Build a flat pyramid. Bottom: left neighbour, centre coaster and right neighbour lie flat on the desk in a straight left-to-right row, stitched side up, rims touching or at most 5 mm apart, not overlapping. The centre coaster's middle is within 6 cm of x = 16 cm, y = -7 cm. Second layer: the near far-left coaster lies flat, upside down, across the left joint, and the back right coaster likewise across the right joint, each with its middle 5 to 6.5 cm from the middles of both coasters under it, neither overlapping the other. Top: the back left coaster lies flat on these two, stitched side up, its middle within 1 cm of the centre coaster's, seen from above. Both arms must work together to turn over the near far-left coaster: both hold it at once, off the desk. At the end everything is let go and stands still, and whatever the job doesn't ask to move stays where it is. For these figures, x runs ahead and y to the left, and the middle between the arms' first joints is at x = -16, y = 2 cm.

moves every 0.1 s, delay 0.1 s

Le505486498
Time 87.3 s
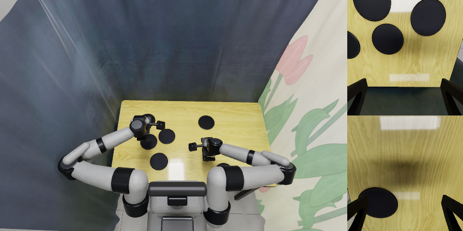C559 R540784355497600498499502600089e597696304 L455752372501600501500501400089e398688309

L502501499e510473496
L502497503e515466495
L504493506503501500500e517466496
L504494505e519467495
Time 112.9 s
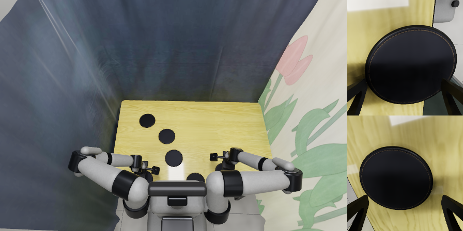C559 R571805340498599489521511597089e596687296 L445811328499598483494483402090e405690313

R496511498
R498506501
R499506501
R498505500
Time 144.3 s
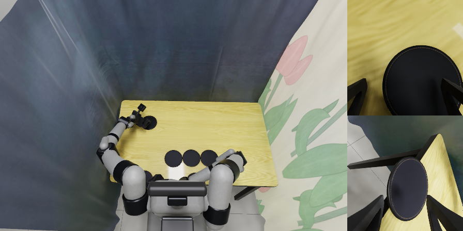C559 R456805316421560513452426548052e566735328 L444808429546576546577491437090e418721333

L502504497
L501503498
L501502499
hold
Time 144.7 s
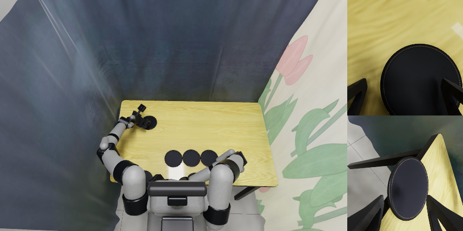C559 R456805316421560513452426548052e566735328 L444809428547576545576491436090e418721333

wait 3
R501509500 L502503500
R502519499 L503506499499502500500
R499522501 L504506498
R493517502e496517492 L503504498
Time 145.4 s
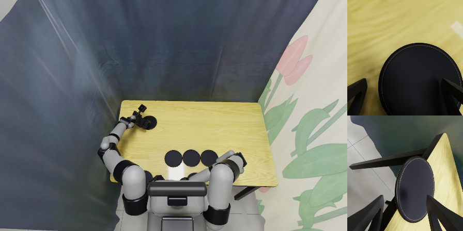C559 R457810316421561512452427549052e566737326 L445810428548576544576490435090e419722334

R484506502e494517494 L507502495
R484504500 L512502490
R485504501 L519502483
R484503502 L520502478
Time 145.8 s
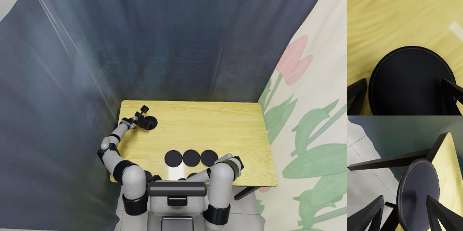C559 R452813316421559512453427549052e564742325 L450810426549575543574490434090e418722333

R489494503501500500486 L513502480
R496488502501500500486 L509502484
R499483502500500500482 L503501492
R500482503501500500490 L499502495
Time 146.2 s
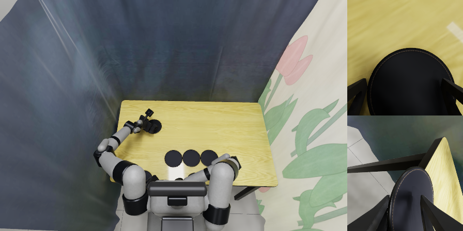C559 R448810316420559512453426548035e562743325 L457810419549575543574490434090e415721330

R501486505501501499484 L496502498
R500486506501501499490 L495502498
R498486507500500499488 L496502498
R497486508500500499494 L496502498
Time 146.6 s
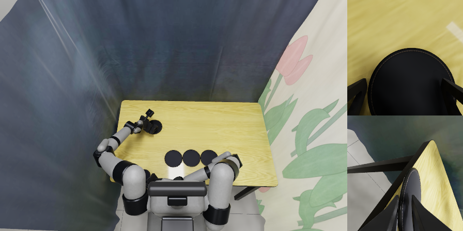C559 R447803317420558512453426548014e562740327 L457810419549575543574490434090e415721330

R496486510501500499488 L497502499
R496486509501501499492
R498493506500501499495
R501501502
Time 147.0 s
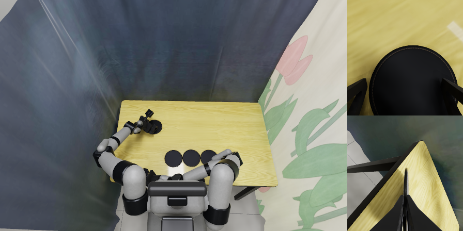C559 R445797320419558513454425548004e563737328 L457811419549576543575490434090e415721330

R510494507496503501500
R518485514492506504500
R535477525487512507497
R545472532483515510497
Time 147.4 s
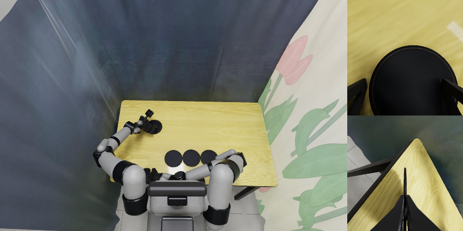C559 R449792322418556512460429557004e569734326 L457811419549576543575490434090e415721330

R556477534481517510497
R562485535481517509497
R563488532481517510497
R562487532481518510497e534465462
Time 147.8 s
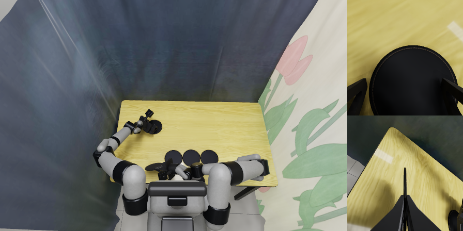C559 R470782334412546515485444581003e588722315 L457811419548576544575490434090e415721330

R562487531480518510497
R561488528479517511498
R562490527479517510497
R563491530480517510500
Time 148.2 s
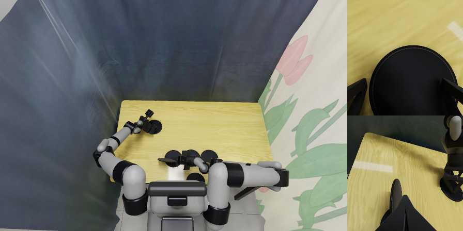C559 R492774346410535524513469594000e598708302 L457811419548576544575490434090e415721330

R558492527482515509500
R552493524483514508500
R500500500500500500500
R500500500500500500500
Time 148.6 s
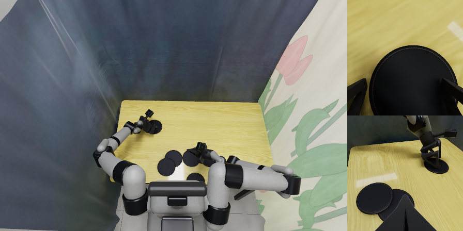C559 R512771356411531533532492594000e600699294 L457811419548576544575490434090e415721330

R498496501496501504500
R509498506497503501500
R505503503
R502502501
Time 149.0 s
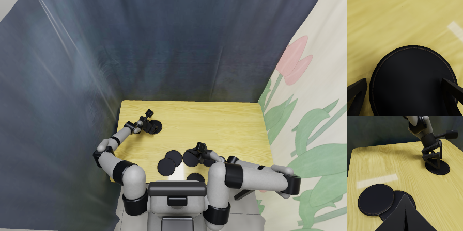C559 R510770355410529532532495595000e600699294 L457811419548576544575490434090e415721330

R502502501
R500505500502498496514 L497499500500497500500
R497507499503495494507 L494498500500493500500
R491512496506488487513 L495499499500495500500
R485516494509482482507 L499501498
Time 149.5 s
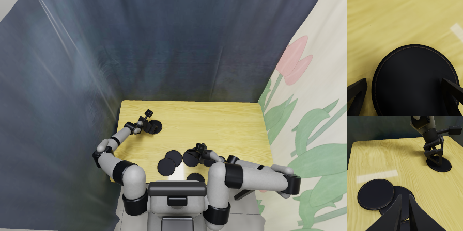C559 R510773354411535528527491596009e600699295 L455811419546576546578490438090e414721329

R481516494512478480518 L507500495
R480516494512477479513 L513501490
R479517493512477479519 L520500485
R477515492512477479513 L524500481
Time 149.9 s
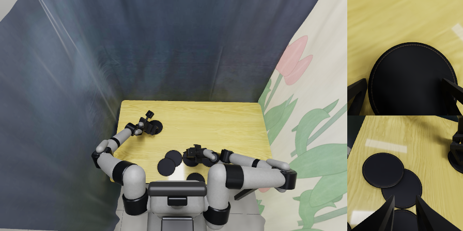C559 R505782351420559510492473596028e598701301 L458811416545576547579491439090e413721328

R477517490511477479520 L521500483
R477516491511476479514 L516500488
R477516492511476479520 L510500492
R477517491511476479513 L509500493
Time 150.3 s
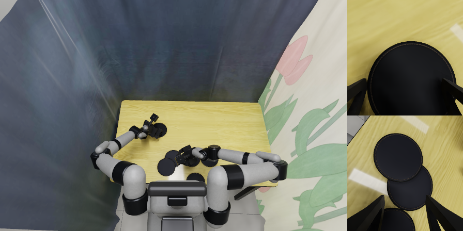C559 R499790348442581498453469583053e593704311 L465811411545576546579491439090e412721327

R477517492512477478520 L505500496
R478517493512477478514 L502500499
R479518494512477479519
R479518494511477479513
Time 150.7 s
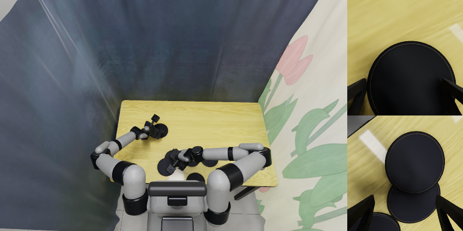C559 R492798344471596498421478558077e582707324 L466811410545576546579491439090e412721327

R484520495508484485510
R488521498505490492500
R496517500502496497500
R499511500
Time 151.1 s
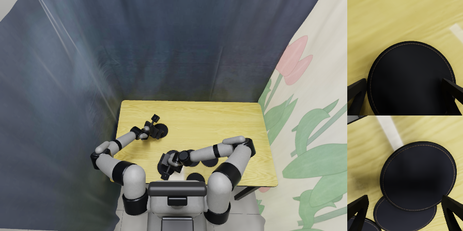C559 R487806343489599504409489539089e570710334 L466811410545576546579491439090e412721327

R498506498
R498506498
R498504499
R497503498
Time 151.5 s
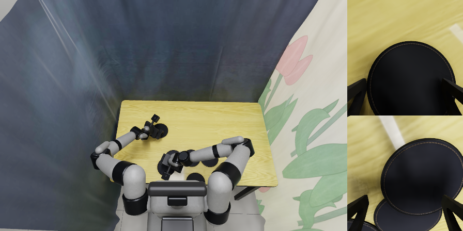C559 R488808343491599504409490540089e569712334 L466811410545576546579490439090e412721327

R497502498
R497501498
R498501498
R498501498
R498501499
hold
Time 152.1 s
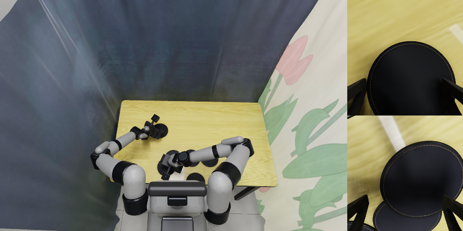C559 R487808343490599504409489539089e569712334 L466811410545576546579490439090e412721327

hold
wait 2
R498503498500499500500
R496507496500498501500
R492505498
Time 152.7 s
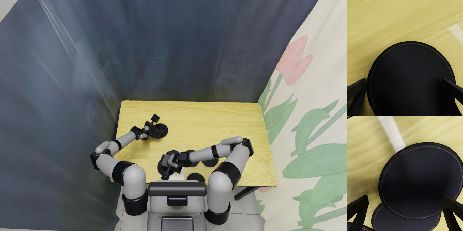C559 R486809343490599504408489538089e568713334 L466811410545576546579490439090e412721327

R489502502
R484500505
R483499507
R481499507
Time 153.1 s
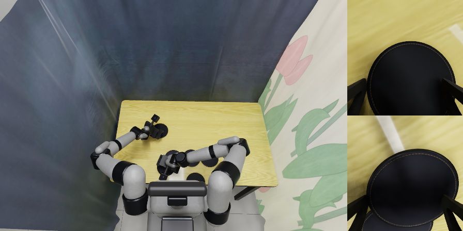C559 R482811344489599504408488537089e565716336 L466811410545576546579490439090e412721327

R479499508
R478499508
R478499508
R479499507
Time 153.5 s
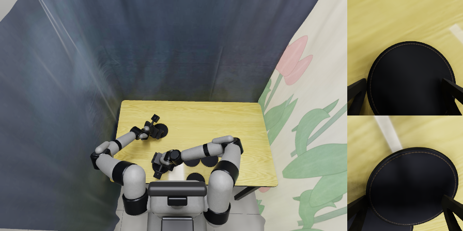C559 R474811347489599505408488537089e559719338 L466811410545576546579490439090e412721327

R479499506
R483499504
R488499503
R495499500
